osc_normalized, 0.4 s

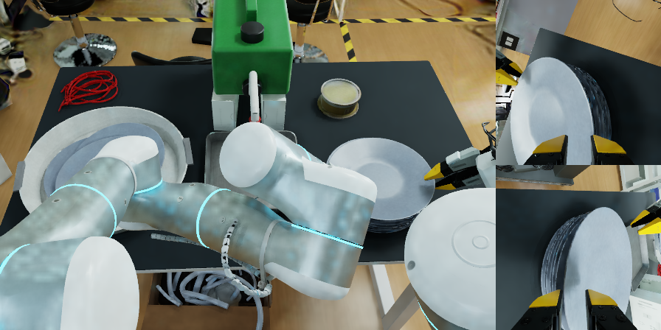R 614 -402 93, 11 64 -76, 24 72 65, 24. L 579 -187 98, 27 -60 -76, -45 62 -65, 23. Camera 57 38 845, 63 -2 -78, -2 -100 1

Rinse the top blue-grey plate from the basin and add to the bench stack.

[-0.042, -0.128, 0.034, 0.021, -0.002, -0.002, 0.66, -0.090, 0.126, 0.025, 0.000, -0.003, -0.005, 0.65]
